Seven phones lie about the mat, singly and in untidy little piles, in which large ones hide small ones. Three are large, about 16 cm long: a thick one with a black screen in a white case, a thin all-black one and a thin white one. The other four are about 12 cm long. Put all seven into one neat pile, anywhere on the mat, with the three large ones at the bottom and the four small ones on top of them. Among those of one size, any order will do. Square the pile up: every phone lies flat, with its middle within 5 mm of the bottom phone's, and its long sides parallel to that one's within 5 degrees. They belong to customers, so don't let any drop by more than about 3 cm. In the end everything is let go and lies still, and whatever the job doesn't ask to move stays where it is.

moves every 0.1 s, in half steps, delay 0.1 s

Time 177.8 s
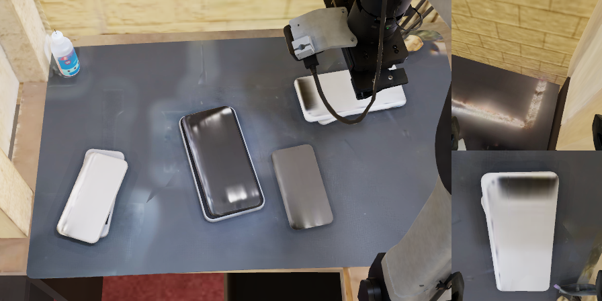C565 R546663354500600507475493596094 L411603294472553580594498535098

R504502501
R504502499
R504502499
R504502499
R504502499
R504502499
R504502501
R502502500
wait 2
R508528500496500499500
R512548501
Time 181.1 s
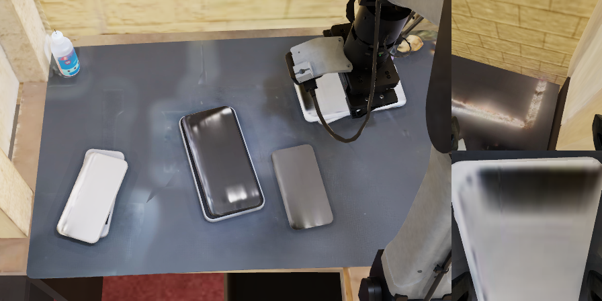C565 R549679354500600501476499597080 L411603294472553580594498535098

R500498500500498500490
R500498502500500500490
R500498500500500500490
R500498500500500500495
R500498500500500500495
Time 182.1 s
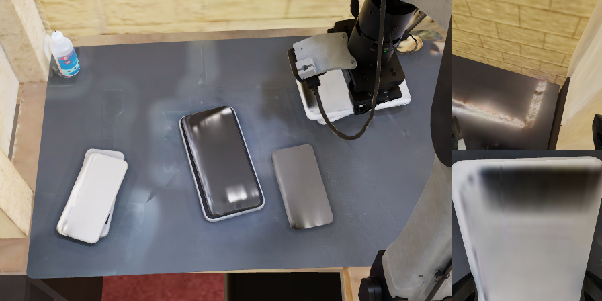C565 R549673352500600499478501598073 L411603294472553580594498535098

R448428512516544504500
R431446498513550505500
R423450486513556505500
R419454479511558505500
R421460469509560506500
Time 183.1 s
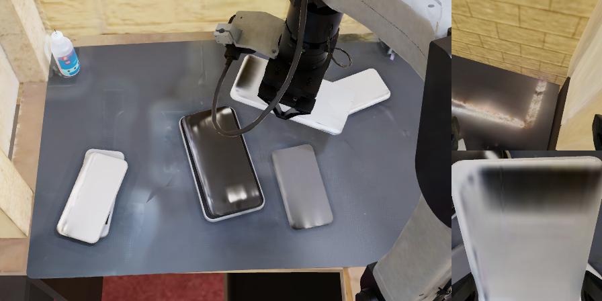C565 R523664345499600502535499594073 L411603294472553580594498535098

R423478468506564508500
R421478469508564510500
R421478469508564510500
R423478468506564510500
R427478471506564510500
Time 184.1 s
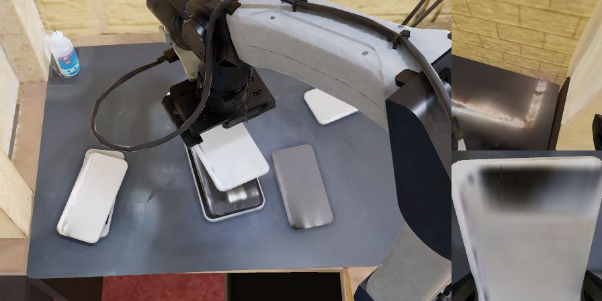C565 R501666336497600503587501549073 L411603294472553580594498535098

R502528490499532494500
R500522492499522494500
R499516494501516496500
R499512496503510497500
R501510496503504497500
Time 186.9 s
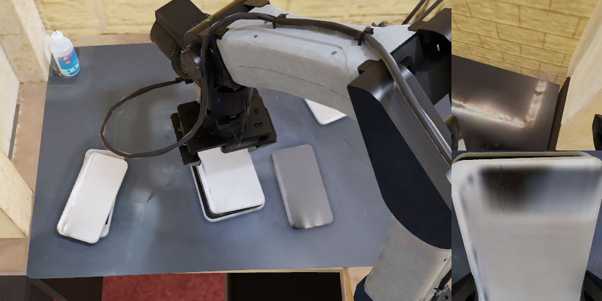C565 R504676332502600498595499531073 L411603294472553580594498535098

R495494503
R495496503
R495494503
R495494503
R495496503
R495494503
R495494503
R495496503502502500500
R496496501
R494496501
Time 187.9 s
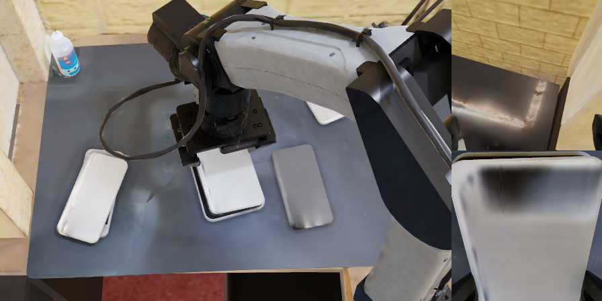C565 R503676332503600498595498531073 L411603294472553580594498535098

R496496501
R496496501
R495496503
R495496503
R495496503
R495496503
R495496503
R497496503
R497496503
R497496503
R497496503
R495496503
R497496503
R497496503
R497496503
R497496503
R497496503
R497496503
R497496503
R498496501
R498496501
R498496501
R497496503
R497496503
R497496503501502502524
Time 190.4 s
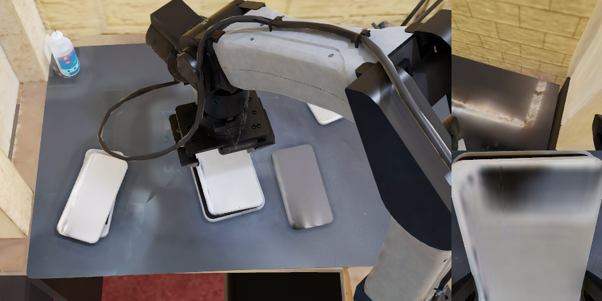C565 R503676332503600499595497530073 L411603294472553580594498535098

R498496501502502500524
R498498500502500500514
hold
hold
hold
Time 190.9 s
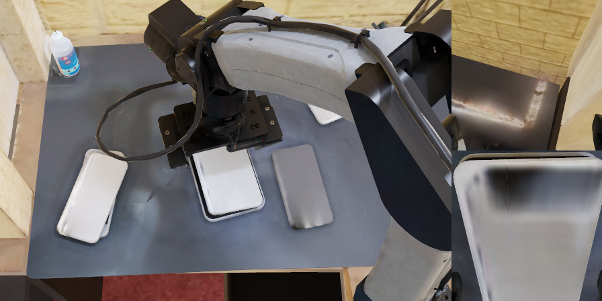C565 R503676332503600499595498530097 L411603294472553580594498535098

R493464511508502508500
R485428519515502514500
R497410514514502511500
R513412505507504506500
R547450490504506501495
R569476485504506501495
R565492486502504499490
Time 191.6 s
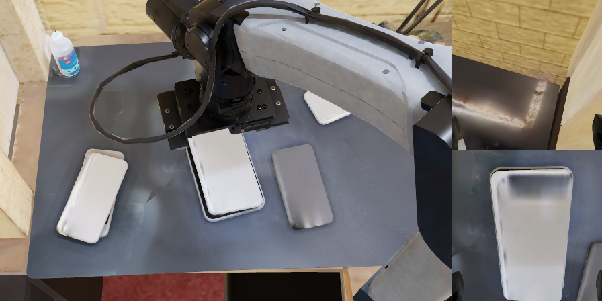C565 R503661333497600506596501529094 L411603294472553580594498535098

R575504476499502496490
R583512470499500496493
R592510468
R591506470500500498500
R592508468501500496500
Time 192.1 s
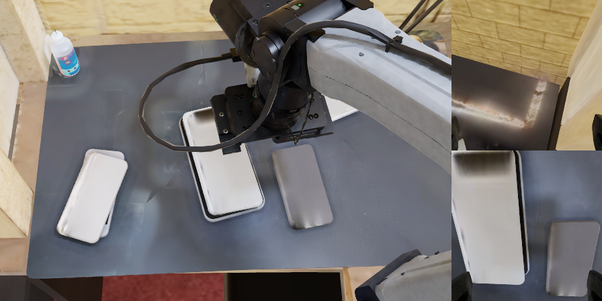C565 R517659331496599509597501526082 L411603294472553580594498535098

R582512466
R567510468499498498500
R556512470499500498500
R537526474493498496500
R520538474489496495500
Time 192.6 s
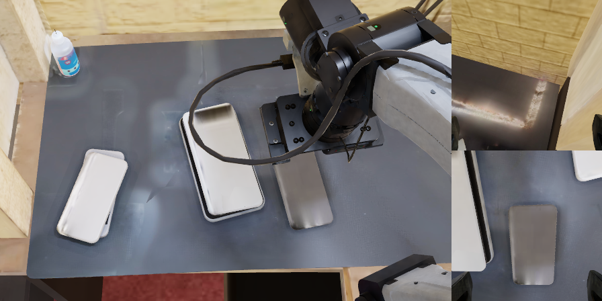C565 R530658328496599514597500524082 L411603294472553580594498535098

R512546474485496494500
R509542479487498495500
R509538479489498495500
R509536479489498495500
R511538478489500495500
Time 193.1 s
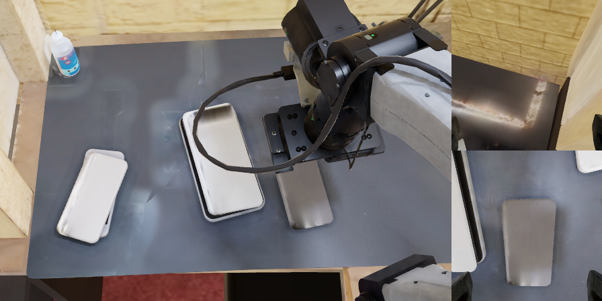C565 R531662326498599511597500525082 L411603294472553580594498535098

R509538479489500495500
R509538478489500495500
R509534479489498495500
R509530479489498495500
R508524481490498498500
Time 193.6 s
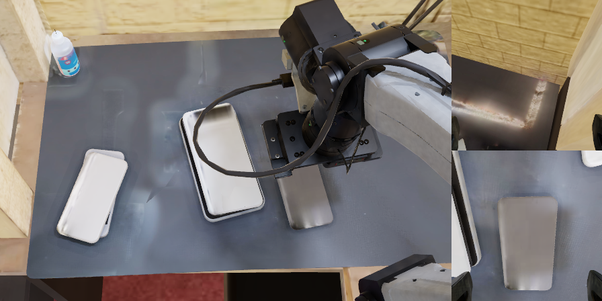C565 R531665326498600509597499525082 L411603294472553580594498535098

R508522481492500498500
R508520481492500498500
R508520481492500498500
R508520481492500498500
R508520481492500498500
R508520481492500498500
R508520481492500498500
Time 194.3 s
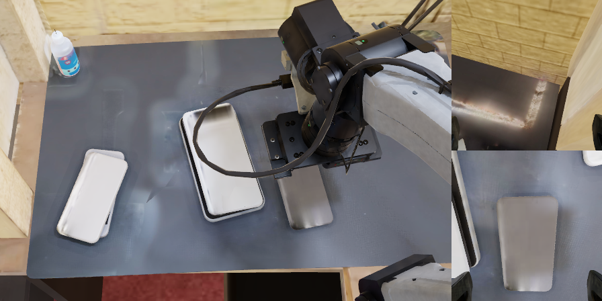C565 R531666325499600508597499525082 L411603294472553580594498535098

R508514485494500499500
R504508493
R501504496
R501502496
R500504498
R500502498
R501502496
R501504496
R503504497
R502502499
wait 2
R498522500496500499500
R495538503495500497500
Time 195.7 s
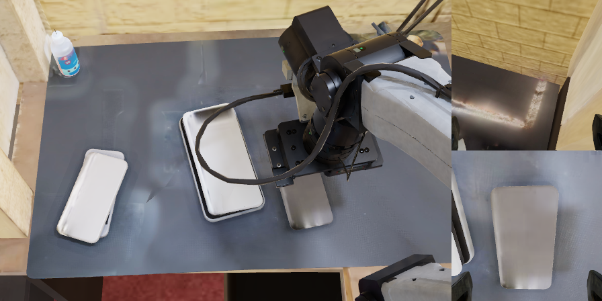C565 R532668324500600506597499525082 L411603294472553580594498535098

R496546499491500496500
R499532496493502496500
R499524496494502499500
R499522496
R499524494494502499500
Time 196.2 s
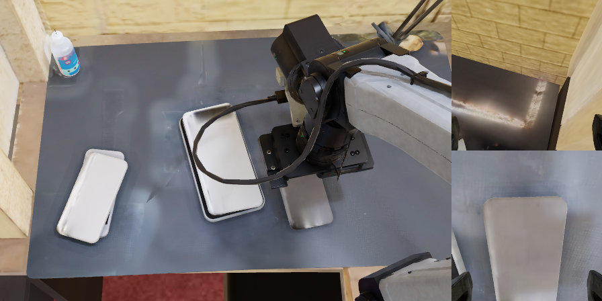C565 R531675325501600503597498525082 L411603294472553580594498535098

R499522494495502497500
R499518496
R499518496
R499518494496502499500
R499520494
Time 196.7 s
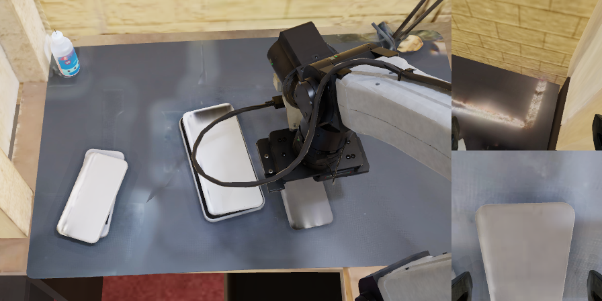C565 R531679325502600501597498525082 L411603294472553580594498535098

R499514494
R501508494
R499504496
R499504496
R499504496
R499502496
R499502496
R499502496
R499502496
R499502496
R499504496
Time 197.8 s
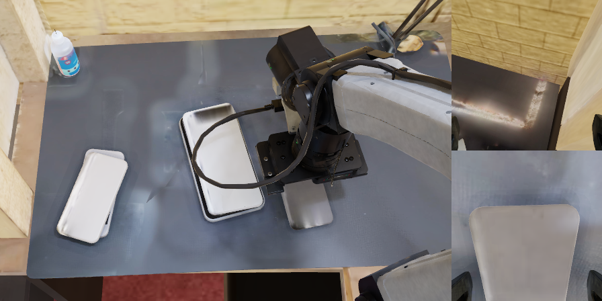C565 R531681325502600501597498525082 L411603294472553580594498535098

R499502496
hold
hold
hold
R500502498498500500495
R500502498498500500495
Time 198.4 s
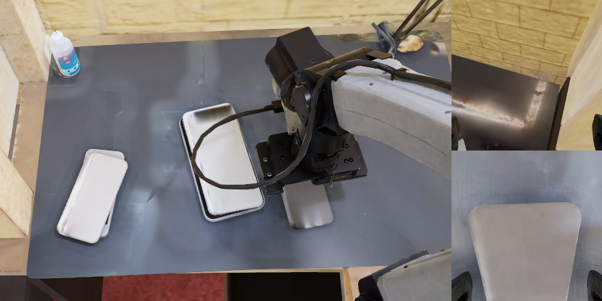C565 R531681324502600500597498525081 L411603294472553580594498535098

R500502498498500500490
R500500500500500500490
R500500500500500500490
R500500500500500500490
R500500500500500500490
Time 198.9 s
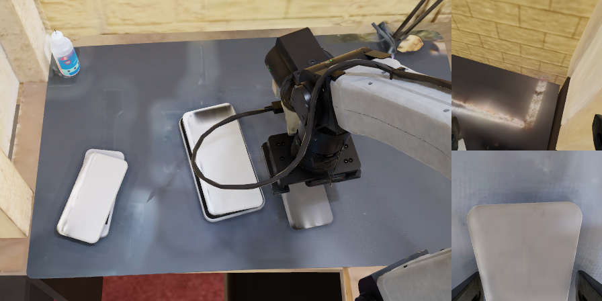C565 R531681324502600500597498525064 L411603294472553580594498535098

R500500500500500500490
R500500500500500500490
R500500500500500500495
R500500500500500500495
R495472513509500504495
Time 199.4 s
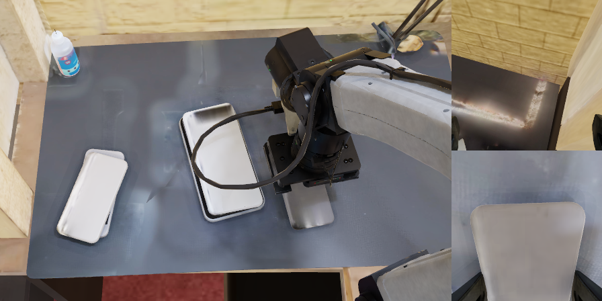C565 R531681324502600500597498525061 L411603294472553580594498535098

R487446528519500508505
R487422528515500506500
R488406526509500504500
R478404532509498504500
R469404536513498505500
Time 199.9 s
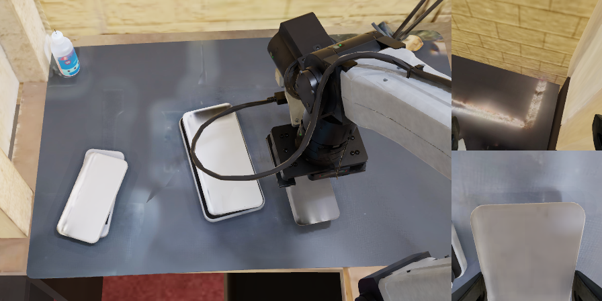C565 R531672324503600499597498525061 L411603294472553580594498535098

R445426543515498508500
R426446546515498508500
R416464544511500507500
R414476542507502506500
R425478538507504506500
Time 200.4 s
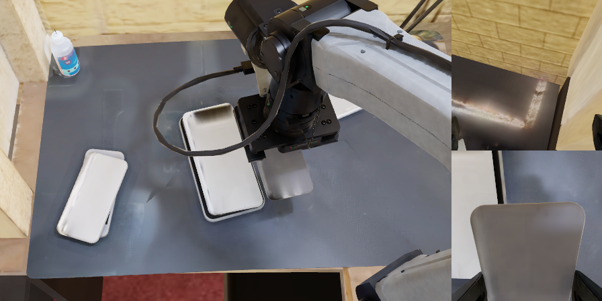C565 R519663329501600502596499529061 L411603294472553580594498535098

R423480538507502506500
R417482540507502506500
R428482537507502506500
R441490533509502506500
R452498532508502508500
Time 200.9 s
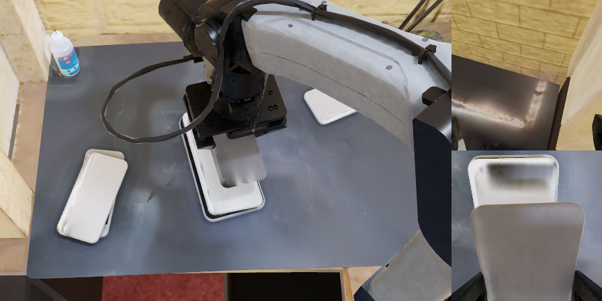C565 R506664333501600502595499531061 L411603294472553580594498535098

R468514521505500505500
R485520513502498500500
R495518505
R500522498499498498500
R505524495
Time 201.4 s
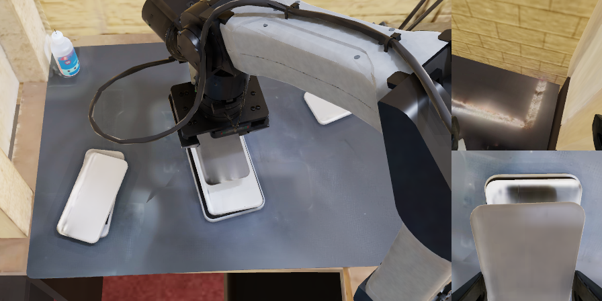C565 R502668335500600503595499531061 L411603294472553580594498535098

R505522497497498497500
R505516497
R502514499499498498500
R502512500
R502512500
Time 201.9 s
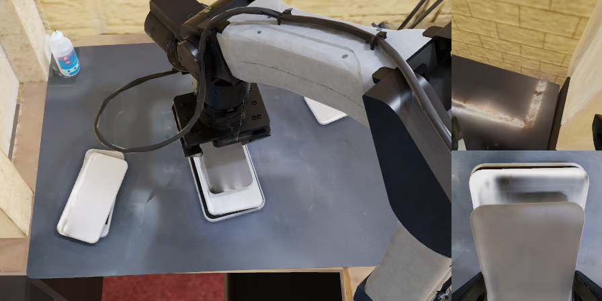C565 R503672333502600501595498531061 L411603294472553580594498535098

R502510500498498500500
R502510500
R500508500
R500504502
hold
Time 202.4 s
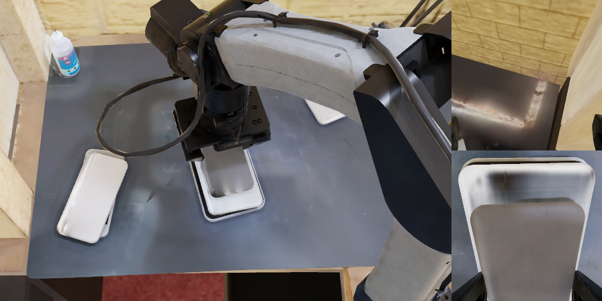C565 R503674333503600500595497531061 L411603294472553580594498535098

hold
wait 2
R500502502500498500524
R500500502500500500524
R500500502500500500513
hold
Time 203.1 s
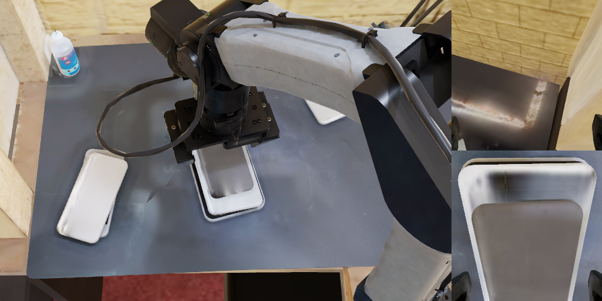C565 R503674333503600500595497531084 L411603294472553580594498535098

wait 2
R493466511509500506500
R485430519515500514500
R478410513512504511500
R469398509506510510500
R443422499504518509495
R423446486502524511495
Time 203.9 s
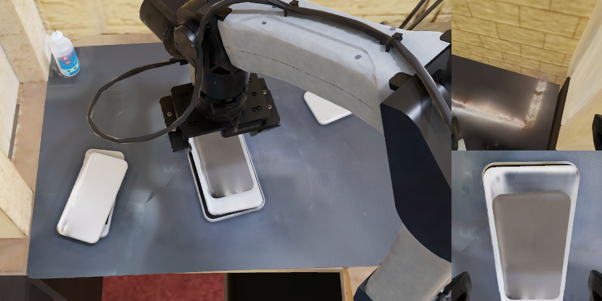C565 R501665333501600501595498530083 L411603294472553580594498535098

R413464476499528512492
R414476472496530509495
R426480475496528507500
R423478476496530507500
R420476475496530507500
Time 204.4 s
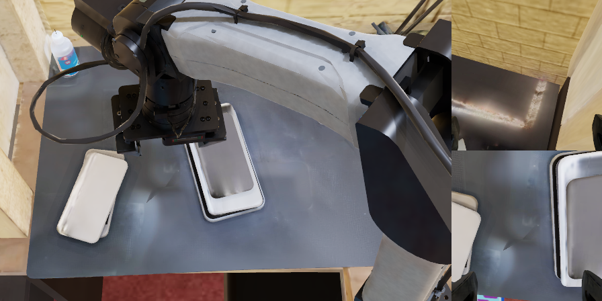C565 R486660328497600500598503519074 L411603294472553580594498535098

R425478476496528507500
R424478474496528507500
R422478474496530507500
R433478478496526507500
R447480481496528507500
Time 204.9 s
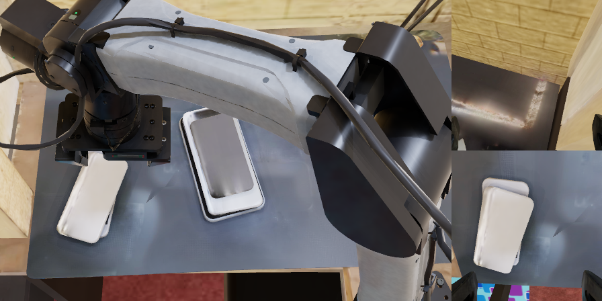C565 R471658322493600498600507506074 L411603294472553580594498535098

R458480488494532507500
R471500493495532503500
R485516494496530499500
R495526497497526495500
R499522496497520495500
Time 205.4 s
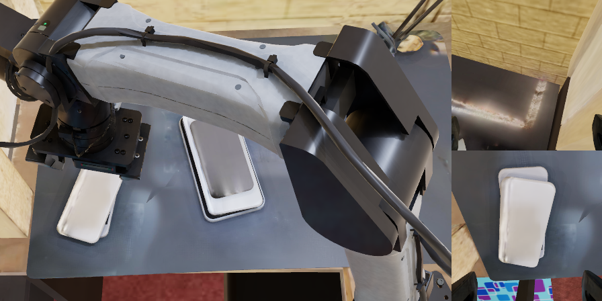C565 R466659320491600496599508489074 L411603294472553580594498535098

R505526495497516493500
R505526495497512493500
R505526495497510493500
R505526495499510496500
R505524495499510496500
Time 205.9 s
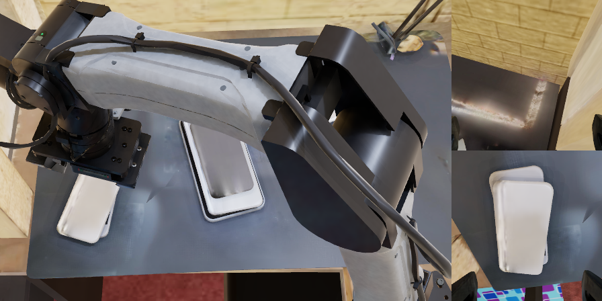C565 R466663320493600495598506481074 L411603294472553580594498535098

R508524494499510494500
R505522495499508494500
R505518495499506496500
R505512497499504496500
R505506497
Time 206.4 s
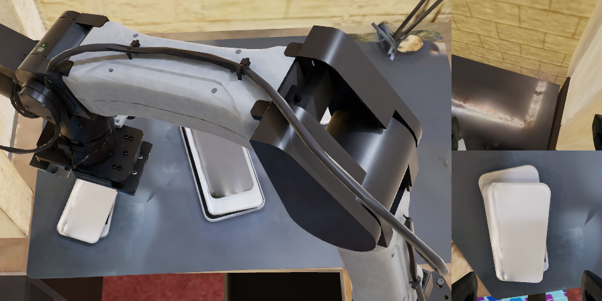C565 R467666319494600494597505477074 L411603294472553580594498535098

R505506497
R504504499
R504504499
R505504497
R504504499
R504504499
R505504497
R505504497
R504504499
R504504499
R504504499
R504504499
R505504497
R504504499
R504504499
R504502499
R504502499
R502502499
R502502499
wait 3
R492520500501500496500
R484534500499500494500
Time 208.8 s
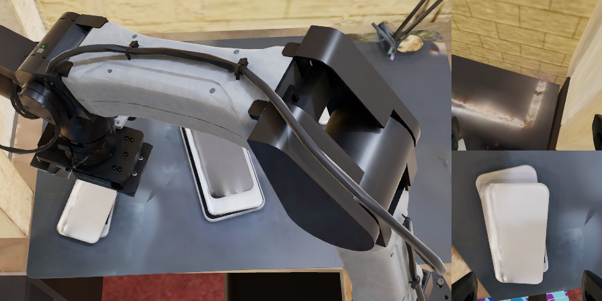C565 R467667319495600494597504476074 L411603294472553580594498535098

R479540503499500494500
R475522509
R472508514505502503500
R474502514505502505500
R476504513505500503500
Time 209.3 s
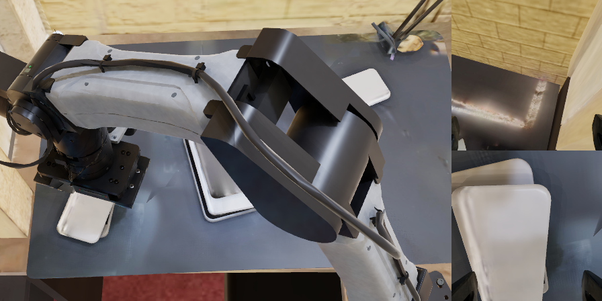C565 R466676318501600490597496476074 L411603294472553580594498535098

R481506512
R478500513505500505500
R480500514505500505500
R483504512
R485508511504500501500
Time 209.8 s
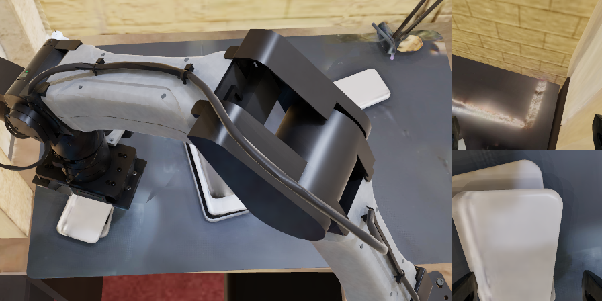C565 R465678318502600490597496476074 L411603294472553580594498535098

R488508509
R488506509
R488500509
R485490511505500505500
R485488511505500505500
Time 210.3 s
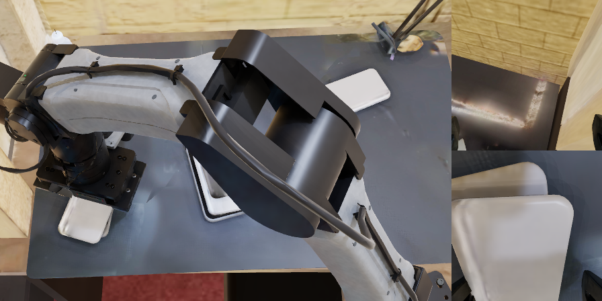C565 R465681318503599490597494476074 L411603294472553580594498535098

R485488511505500505500
R485488511505500505500
R485488511505500505500
R485488511505500505500
R486488509505500505500
R490492508
R495494505
R495494503
R495494503
R495494503
R495494503
R497494503
R498496501
R498496501
R498496501
R498496500
R498496500
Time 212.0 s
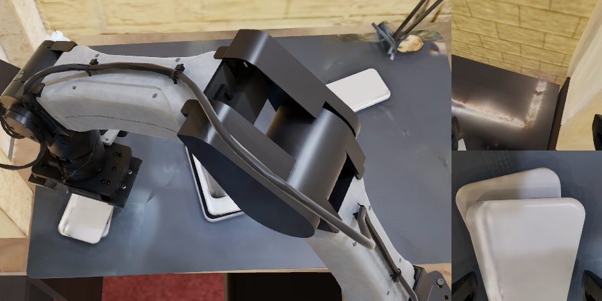C565 R464680319501600492597497476074 L411603294472553580594498535098

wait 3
R500496500500500500495
R500496500500500500495
R500498500500500500490
R500498500500500500490
R502498500500500500490
R502498500500500500490
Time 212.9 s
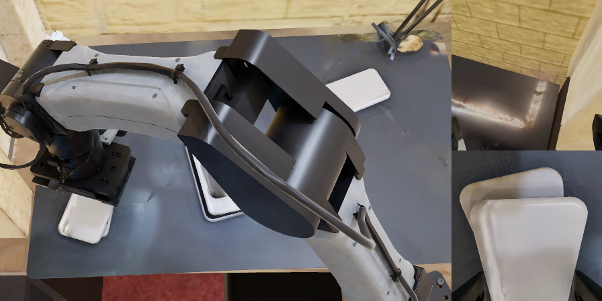C565 R463679319501600492597497476060 L411603294472553580594498535098

R502498499500500500490
R502498499500500500490
R502498500500500500495
R502498499500500500495
R491454504504500509495
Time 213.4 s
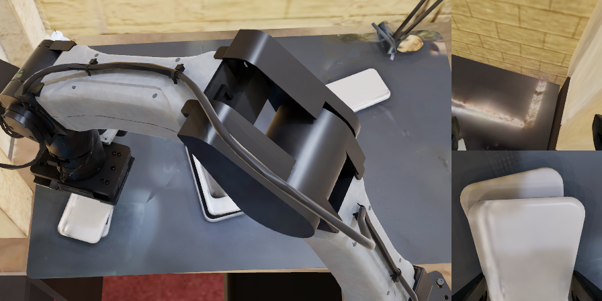C565 R463679319501600492597497476058 L411603294472553580594498535098

R481412510508500518505
R493384513509494514500
R512370511506490508500
R540400522507482506500
R561436531507476506500
